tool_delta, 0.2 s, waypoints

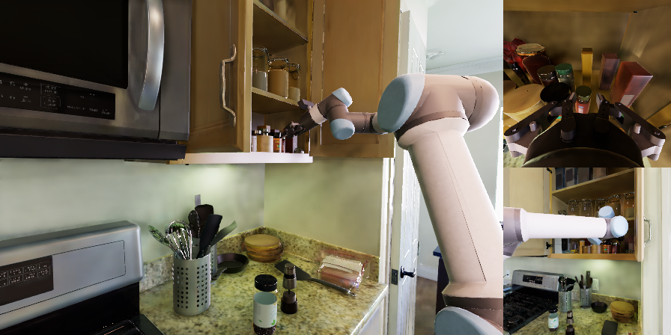R 155 -102 1114, -65 46 60, 68 0 73, 44. Camera 494, 0 4 100, 100 -2 0

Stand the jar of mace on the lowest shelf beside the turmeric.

R499505511500499501501
